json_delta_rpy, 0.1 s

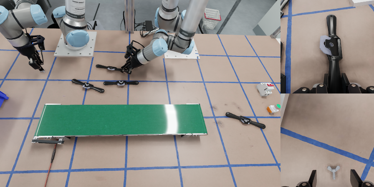R 242 -515 48, 0 0 -100, 94 35 0, 55. L 235 -39 18, -14 -65 -75, -98 21 0, 25. Camera 808 13 706, -50 7 -86, 3 100 6

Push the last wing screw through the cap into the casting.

{"right": {"position": {"x": -0.3, "y": 0.6, "z": -7.7}, "rotation": {"roll": -0.2, "pitch": 0.0, "yaw": 1.3}, "grip": 0.41}, "left": {"grip": 0.00}}
